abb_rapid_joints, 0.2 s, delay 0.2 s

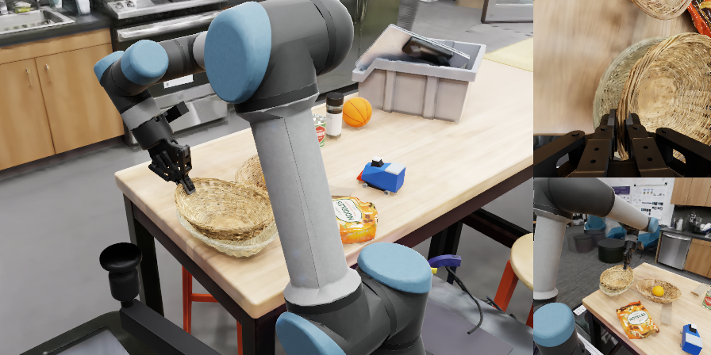R joints -185 -68 87 -76 -101 77, 485 40 90, -56 -14 -82, -81 -14 58, 6. Camera -331 629 701, 60 -61 -51, -71 -70 0
MoveAbsJ [-185.5,-68.1,87.2,-75.6,-101.3,77.1], vmax, fine, tool0;
g_MoveTo 5.7;

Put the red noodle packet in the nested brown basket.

MoveAbsJ [-185.6,-68.1,87.3,-76.1,-101.0,76.8], vmax, fine, tool0;
g_MoveTo 29.6;
